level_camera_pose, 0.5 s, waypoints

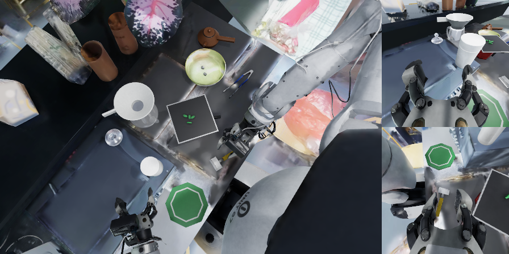R 119 756 97, -55 60 -58, -72 -1 69, 43. L -181 720 -44, -29 20 94, 96 1 29, 90. Camera 885, 0 97 24, 100 0 0
R530689274445560442428499569043 L455680239471520594596501529090

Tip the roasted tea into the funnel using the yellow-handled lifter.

R544709277437567461448500585042 L453679236463519591593500537090
